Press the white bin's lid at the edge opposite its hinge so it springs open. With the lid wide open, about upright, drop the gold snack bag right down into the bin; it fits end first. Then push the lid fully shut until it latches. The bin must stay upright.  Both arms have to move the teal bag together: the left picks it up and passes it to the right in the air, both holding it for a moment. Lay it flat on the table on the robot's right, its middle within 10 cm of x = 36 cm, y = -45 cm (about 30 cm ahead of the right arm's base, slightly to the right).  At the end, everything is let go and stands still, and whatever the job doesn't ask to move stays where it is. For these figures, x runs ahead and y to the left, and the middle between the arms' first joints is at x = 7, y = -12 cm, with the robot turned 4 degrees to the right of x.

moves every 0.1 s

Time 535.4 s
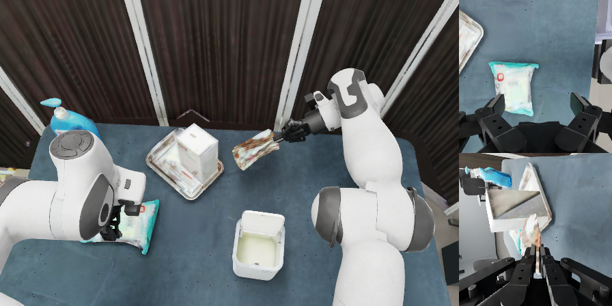C560 R543742402415548480548587508004e573661309 L439707323500600497495497400085e435620207

R502499495502499502496
R502499497502499502496
R502498499503499502496
R502497500502499502496
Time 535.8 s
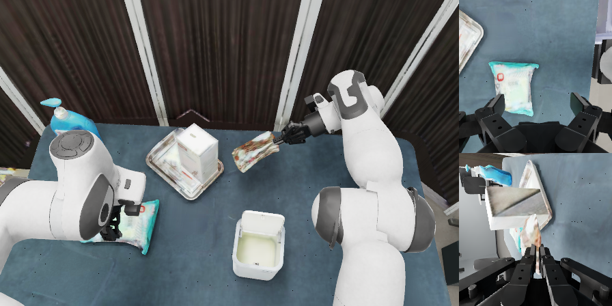C560 R543742401415548480547588509004e573660309 L439707323500600497495497400085e435620207

R502497501
R502497501
R501498501
R500498500
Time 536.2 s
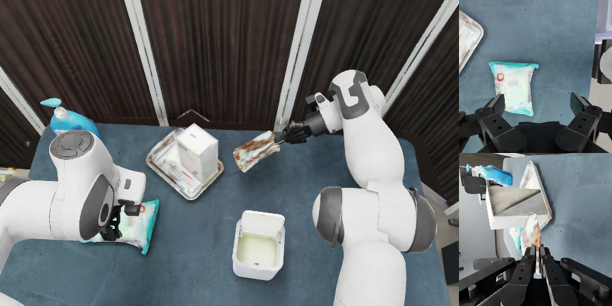C560 R543742401414548481547588510004e574660309 L439707323500600497495497400085e435620207

R499498500
R498498500
R498498500
R498498500
R499499500
R499499501
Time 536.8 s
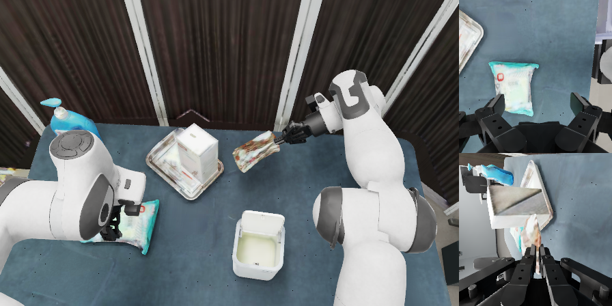C560 R543741401414547480546588510004e574659309 L439707323500600497495497400085e435620207

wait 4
R502492496498502497497
R504484490496503494497
R507468478493506489497
R511455466489509484497
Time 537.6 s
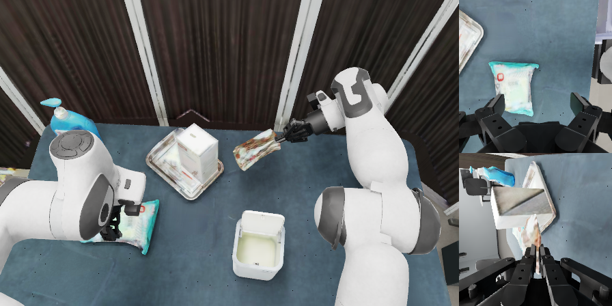C560 R544736399415548481548587506004e573655306 L439707323500600497495497400085e435620207

R514445455487512479497
R514439448486514477497
R513438444487516476497
R512440442487517476497
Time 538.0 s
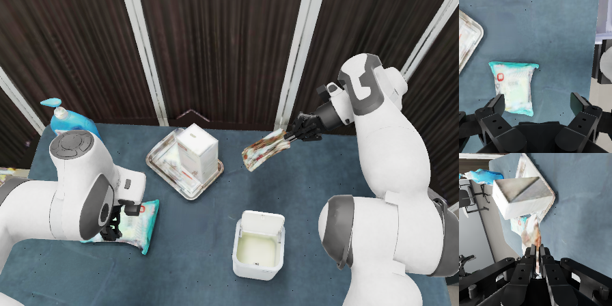C560 R548717389423561481563577489004e570637292 L439707323500600497495497400085e435620207

R512444440488518476497
R512447440489519477497
R512453439490520477497
R512457439491521478497
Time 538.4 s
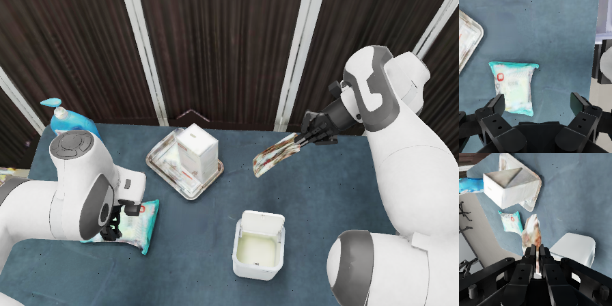C560 R552699374435574484575559469004e567621272 L439707323500600497495497400085e435620207

R510467443492521478497
R508474448492522479497
R507481452493522479497
R506485455494522480497
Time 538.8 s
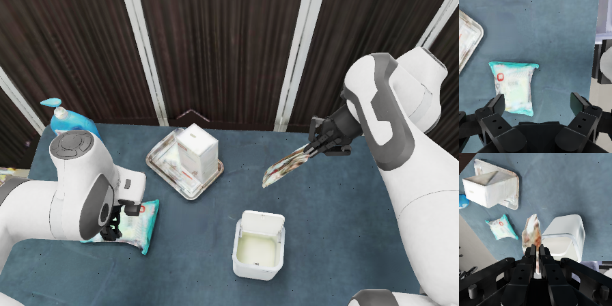C560 R555688359448584487577539449004e566614252 L439707323500600497495497400085e435620207

R505487456496523480497
R505487456497523480497
R505487455498523480497
R505487454499523480497
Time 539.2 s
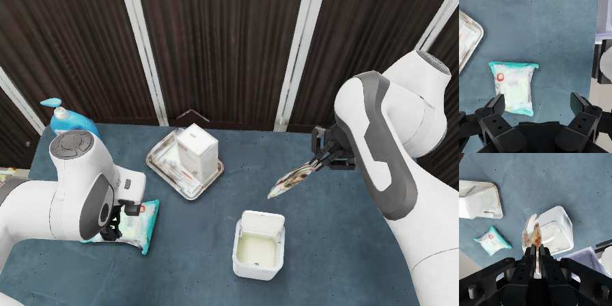C560 R556682347462592489570521432003e566613236 L439707323500600497495497400085e435620207

R506487454501524481497
R508488454502524481497
R508489455503524481497
R509490456503524481497
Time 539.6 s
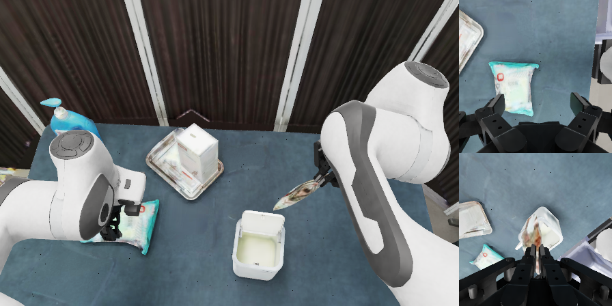C560 R556677335478597494556508418003e565614219 L439707323500600497495497400085e435620207

R506492457504525482497
R504494458504525482497
R502497459504525482497
R500499460505524482497
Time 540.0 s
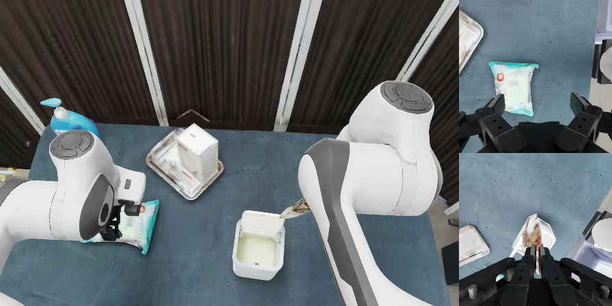C560 R555674324493600499536501407003e561618205 L439707323500600497495497400085e435620207

R493505460506524483497
R487509458507524483497
R491509467506518487497
R487514472506515488497
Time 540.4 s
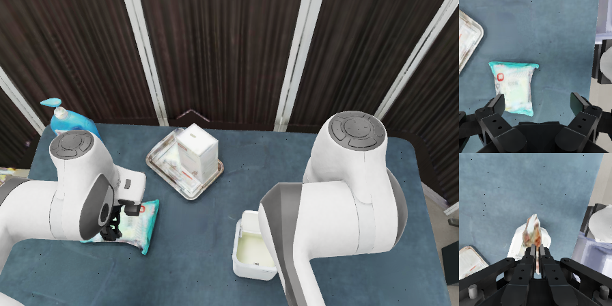C560 R550675315506600502519501402003e557623195 L439707323500600497495497400085e435620207

R484518476506515490497
R478522477506516489497
R484518483506512492497
R480520486506511493497
